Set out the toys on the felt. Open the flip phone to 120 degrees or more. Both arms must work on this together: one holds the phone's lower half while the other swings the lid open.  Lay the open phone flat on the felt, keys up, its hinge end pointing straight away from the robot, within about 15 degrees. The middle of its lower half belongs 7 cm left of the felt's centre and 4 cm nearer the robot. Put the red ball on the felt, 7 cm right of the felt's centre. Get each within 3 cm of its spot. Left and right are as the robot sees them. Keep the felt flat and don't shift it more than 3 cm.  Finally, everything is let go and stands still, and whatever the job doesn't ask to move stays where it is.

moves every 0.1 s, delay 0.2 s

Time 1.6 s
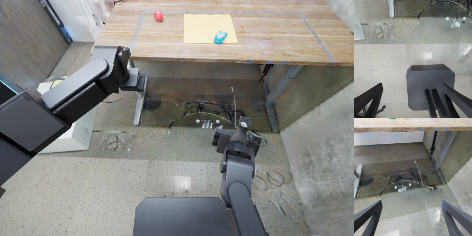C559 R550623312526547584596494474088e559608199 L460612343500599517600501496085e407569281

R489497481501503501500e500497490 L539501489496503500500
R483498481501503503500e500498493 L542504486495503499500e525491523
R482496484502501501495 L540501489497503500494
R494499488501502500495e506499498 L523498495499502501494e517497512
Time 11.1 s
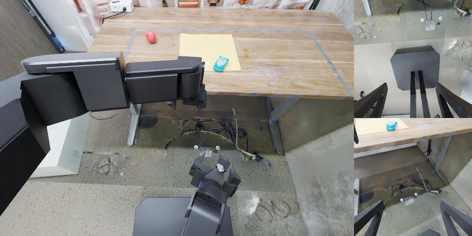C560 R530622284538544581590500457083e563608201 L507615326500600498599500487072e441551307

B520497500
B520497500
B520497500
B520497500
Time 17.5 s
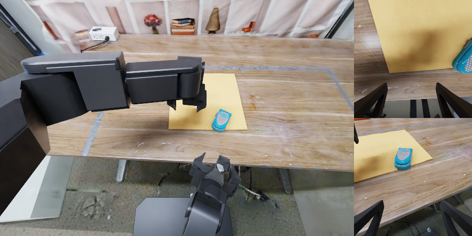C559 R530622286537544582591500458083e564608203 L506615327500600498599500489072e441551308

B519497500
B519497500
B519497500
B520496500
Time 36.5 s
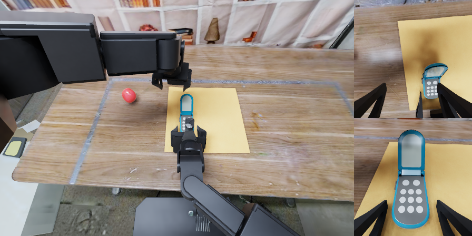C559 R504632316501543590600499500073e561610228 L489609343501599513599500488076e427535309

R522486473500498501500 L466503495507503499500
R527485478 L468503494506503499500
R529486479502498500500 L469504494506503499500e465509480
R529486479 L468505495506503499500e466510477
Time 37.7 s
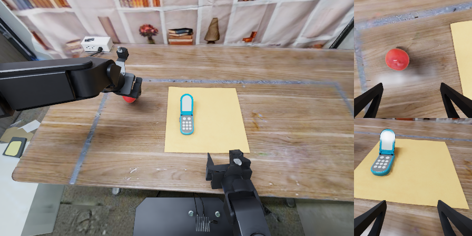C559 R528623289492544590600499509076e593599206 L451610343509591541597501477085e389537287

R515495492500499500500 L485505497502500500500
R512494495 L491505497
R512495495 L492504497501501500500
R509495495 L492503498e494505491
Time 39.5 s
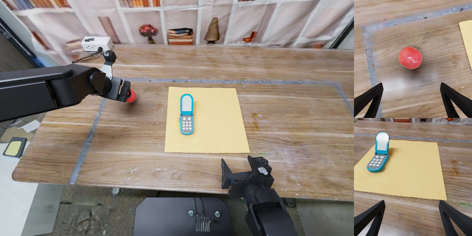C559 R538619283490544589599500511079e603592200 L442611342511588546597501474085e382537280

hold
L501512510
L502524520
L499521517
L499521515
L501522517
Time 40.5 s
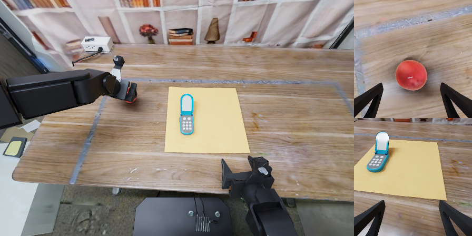C559 R538619283490544589599500511079e603591200 L444623351512588547596501474085e389544285

L501514506
L501511505e506510501
L500510504e504509500
L500509504
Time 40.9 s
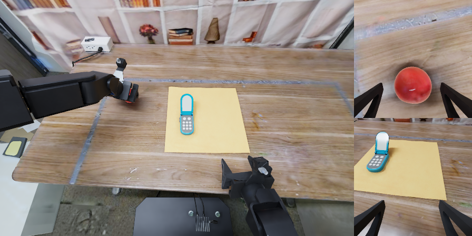C559 R538619283490544589599500511079e603591200 L444628354512588547597501474085e391546286

L501507505500500500490
L502506506500500500490
L501506504500499500495
L501504502500500500491
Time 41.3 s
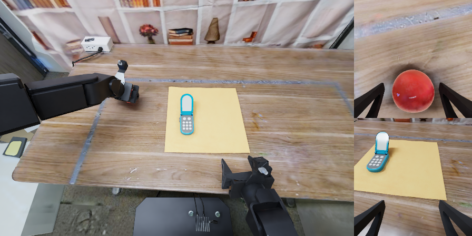C559 R538619283490544589599500511079e603591200 L444631355512588547597501474078e392549286

L500502501500500500491
L500501501500500500495
hold
hold
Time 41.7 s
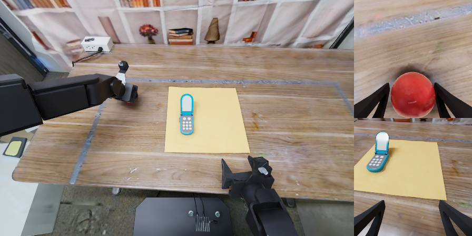C559 R538619283490544589599500511079e603591200 L444632356512588547597500474066e393550287

hold
L501501501500500500492
L501500500500500500492
hold
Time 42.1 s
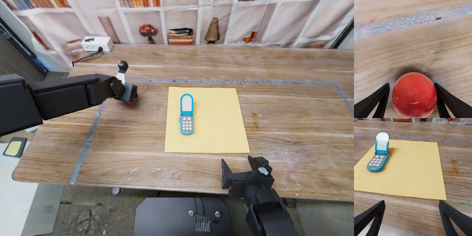C559 R538619283490544589599500511079e603591200 L444632356512588547597501475064e393550287

hold
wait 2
L500500500500500500489
L500500500500500500489
L500500500500500500491
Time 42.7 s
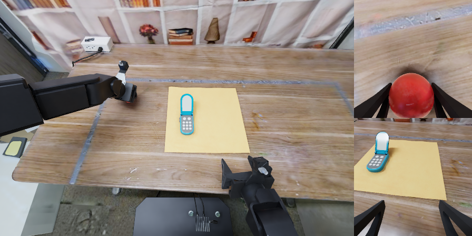C559 R538619283490544589599500511079e603591200 L444632356512588547597501475057e393550287

L500500500500500500492
L500500500500500500492
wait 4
L511483497500501500490
L521467495500502500490
L537461495502507498490
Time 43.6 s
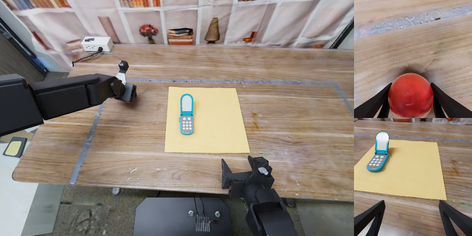C559 R538619283490544589599500511079e603591200 L444632355511588546597501475055e393549287

L539464499503508499490
L535474495501506500490
L540478493501507499490
L542476494502508499490e512500509
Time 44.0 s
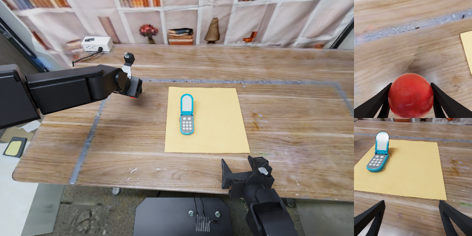C559 R538619283490544589599500511079e603591200 L453622353513588545596501472055e394546289

L539475495502508499490e512500510
L541476494501507498490
L539477493501507499490
L540473496503507499490
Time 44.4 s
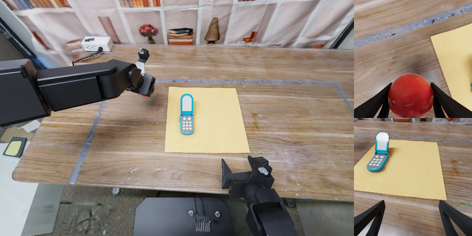C559 R538619283490544589599500511079e603591200 L467616350516589544593501464055e399546293

L540478494502508499490
L541483492502508499490
L538485493502508500490
L539488492501509500490
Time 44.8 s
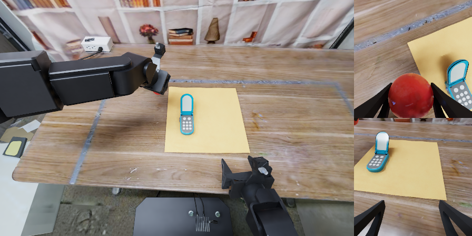C559 R538619283490544589599500511079e603591200 L480609347520588543591500458055e405545297

L539491494502508500490e524504511
L540493494502508500490e525507510
L540497492500508499490
L537501492500507500490
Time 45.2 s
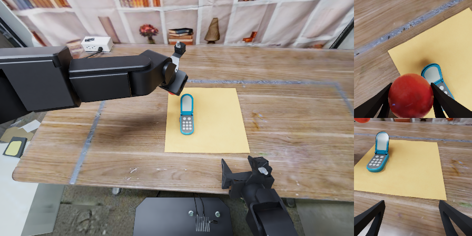C559 R538619283490544589599500511079e603591200 L495606344524588542585501448055e414545302

L534502494500506501490
L535503494500507501490
L535504496501507501490
L532504497501506501490
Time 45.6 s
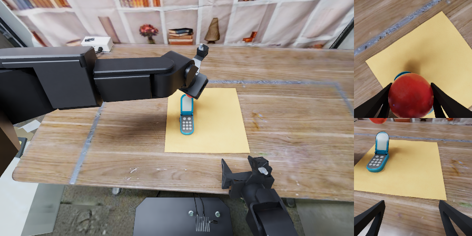C559 R538619283490544589599500511079e603591200 L510606339530588538580499440055e425547305

L530511498501505501490e526511502
L528518498501505501490e526515499
L526525494499504501490
L524525496500503501490
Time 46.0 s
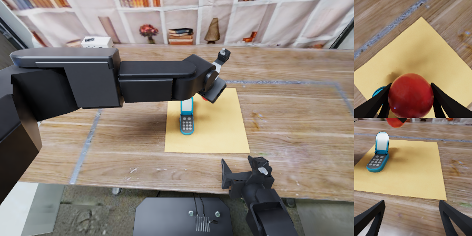C559 R538619283490544589599500511079e603591200 L524608337533587536573501432055e436549307

L524525499501503501490
L522528498500503501490
L511520499
L505518502
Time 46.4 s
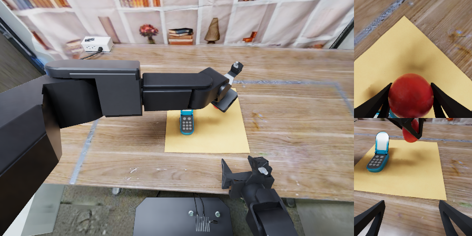C559 R538619283490544589599500511079e603591200 L535617334536587533569500427055e445555306

L504518504501500501490
L505521500
L505519498500501502490
L504514501
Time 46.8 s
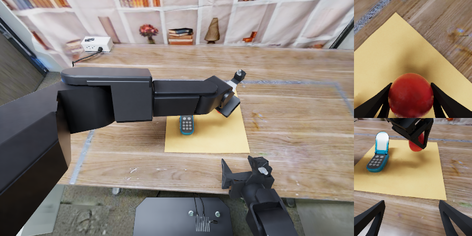C559 R538619283490544589599500511079e603591200 L538624334536587533568500427055e450558305

L502510503e505508496
L501509502e503509496
L502511499
L502508501
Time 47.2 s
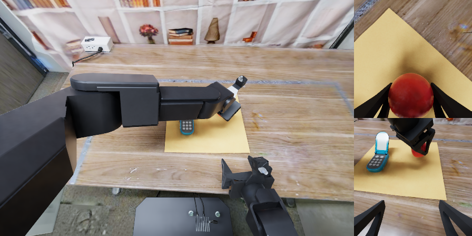C559 R538619283490544589599500511079e603591200 L540628333535587533567501426055e453561303

L501507503
L500506503
L499505502
L500503501
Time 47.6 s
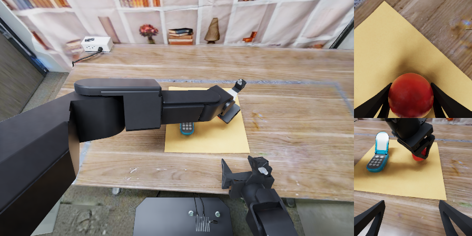C559 R538619283490544589599500511079e603591200 L540631333535588532567500426055e453563302

L499503501
L499502501
L499502501
L499502501
L500502501
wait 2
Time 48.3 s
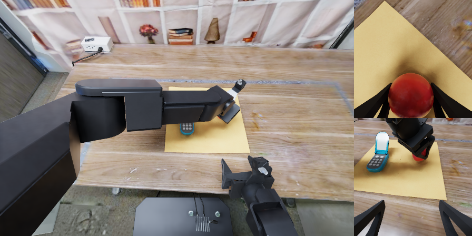C559 R538619283490544589599500511079e603591200 L541632333535588533567501426055e454563302

hold
hold
L499501500500500500514
L499501500500500500506
hold
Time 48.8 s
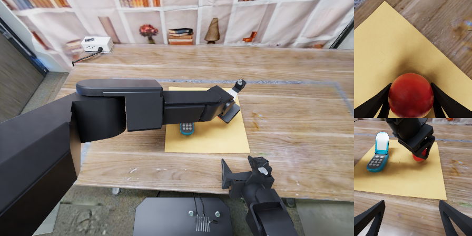C559 R538619283490544589599500511079e603591200 L541632333535588533567501426056e454564302

L500498501
L500497502
L501497501
L501497501
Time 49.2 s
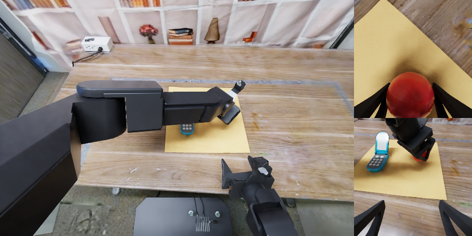C559 R538619283490544589599500511079e603591200 L541633333535588532567501426061e454564302

L501497500500501499519
L501498500500501499519
L500498501500500500511
hold
L500498501
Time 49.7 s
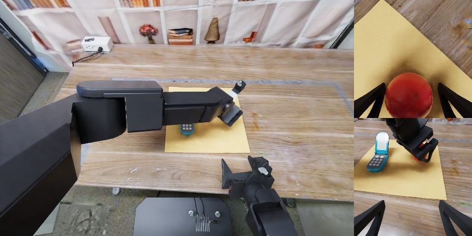C559 R538619283490544589599500511079e603591200 L541633333535588532567500426078e454564302

L500498501
hold
L496483497500500500505
L493467494500500500505
L494455492
L497453491501502498500
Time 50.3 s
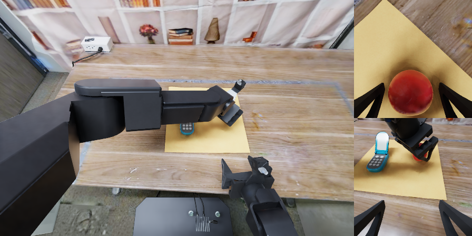C559 R538619283490544589599500511079e603591200 L539630332534588532568501426082e453562303

L498455488501502498500
L497456488e486488504
L499472492e491495501
L503489495500501497500
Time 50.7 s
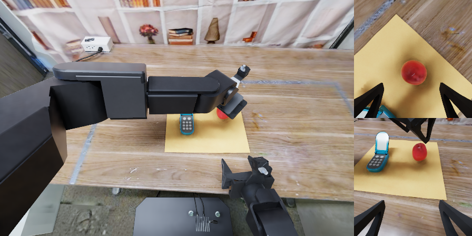C559 R538619283490544589599500511079e603591200 L536613330533588533568502426083e447556306

L501500497
L500502497
L500502497
L500502497
L500502497
L499501498
L499501499
hold
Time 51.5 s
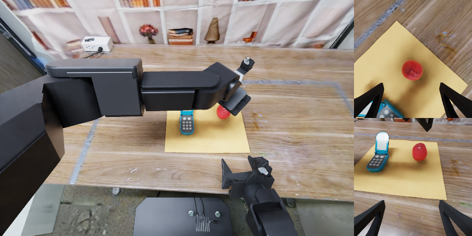C559 R538619283490544589599500511079e603591200 L536607329536587534567501425083e445554306

hold
hold
hold
hold
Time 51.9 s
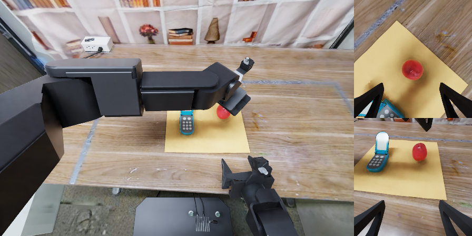C559 R538619283490544589599500511079e603591200 L536607329536587533567501425083e445554306

hold
hold
hold
hold
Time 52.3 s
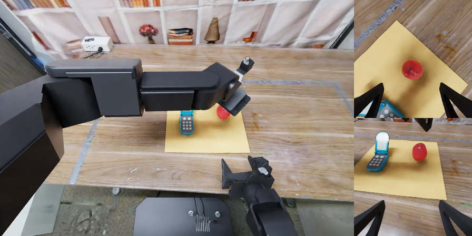C559 R538619283490544589599500511079e603591200 L536607329536587533567501425083e445554306

hold
hold
hold
hold
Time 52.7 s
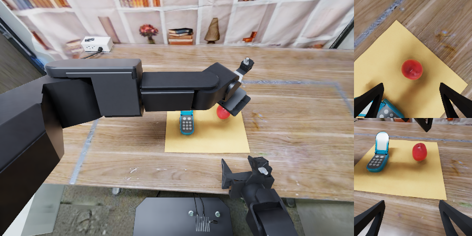C559 R538619283490544589599500511079e603591200 L536607329536587533567501425083e445554306

done
